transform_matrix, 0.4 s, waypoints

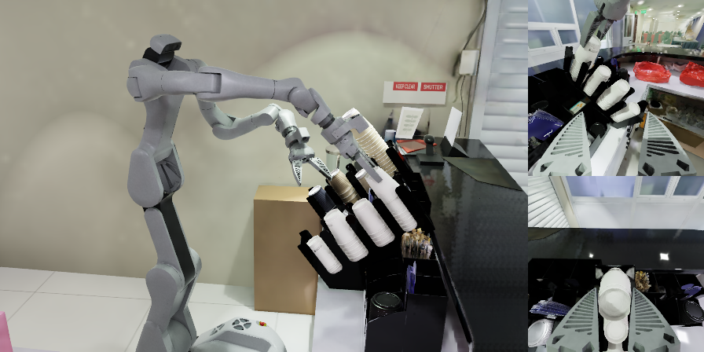R 674 -30 422, 68 17 -72, 25 -97 0, 67. L 422 100 320, 60 -63 -50, -73 -69 -1, 119. Base. Camera 931 -1700 1018, -35 87 -34, 93 37 0
right matrix: 0.694 0.248 0.675 0.674 0.178 -0.969 0.173 -0.030 0.697 0.000 -0.717 0.422; gripper: 0.067
left matrix: 0.335 -0.727 0.600 0.422 -0.366 -0.687 -0.628 0.100 0.868 -0.009 -0.496 0.320; gripper: 0.119
base: 0.000 0.000 0.000

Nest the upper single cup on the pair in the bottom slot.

right matrix: 0.693 0.247 0.677 0.627 0.175 -0.969 0.174 -0.041 0.699 -0.002 -0.715 0.482
left matrix: 0.335 -0.727 0.599 0.422 -0.368 -0.687 -0.627 0.100 0.867 -0.010 -0.498 0.320; gripper: 0.120
